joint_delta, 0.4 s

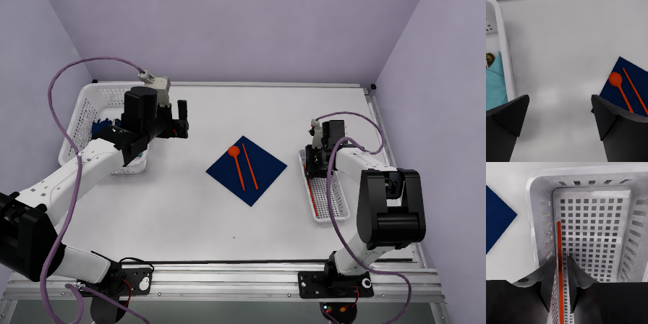R joints 0 94 52 -20 -10 1, 339 -271 25, 45 17 -88, 8 -99 -15, 14. L joints -24 83 66 -14 -10 -10, 408 154 205, 84 -18 -51, -16 -98 7, 86. Camera -135 -37 869, 52 -2 -85, -1 -100 1

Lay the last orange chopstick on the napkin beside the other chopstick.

R501509495507500499499
